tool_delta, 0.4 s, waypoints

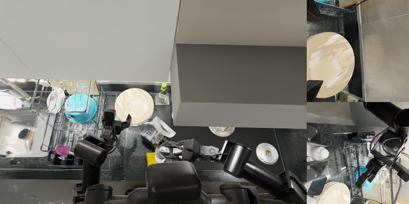R 58 996 219, -85 49 19, 22 0 98, 28. L -175 1069 438, 11 59 80, 99 0 -14, 103. Camera 1279, 1 90 43, 100 -1 0

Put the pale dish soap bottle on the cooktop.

R427569372497500501472
